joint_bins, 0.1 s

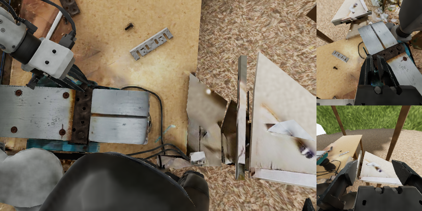R joints 16 -16 -72 -40 24 48 81, 167 -275 231, 88 40 -26, 40 -91 -4, 80. L joints -85 114 -108 -8 -53 -27 -69, 164 198 177, -4 -74 -67, -100 3 3, 11. Camera 108 10 761, 14 7 -99, 45 -89 0

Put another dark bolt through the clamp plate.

128 128 128 128 128 128 128 255 133 133 120 125 128 112 129 0
